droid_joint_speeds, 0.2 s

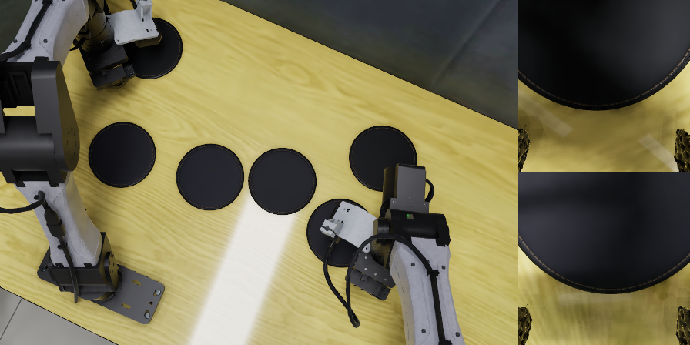R joints 18 87 46 -50 0 -67, 216 -162 24, -1 -1 -100, 100 -10 -1, 94. L joints 23 117 83 -57 0 66, 341 378 24, -2 -1 -100, -69 -73 2, 94. Camera 62 -20 1059, 19 8 -98, 40 -92 0

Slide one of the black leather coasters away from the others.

[0.08, 0.04, -0.01, 0.03, 0.00, 0.00, 0.00, -0.06, 0.03, -0.01, 0.03, -0.01, 0.02, 0.00]
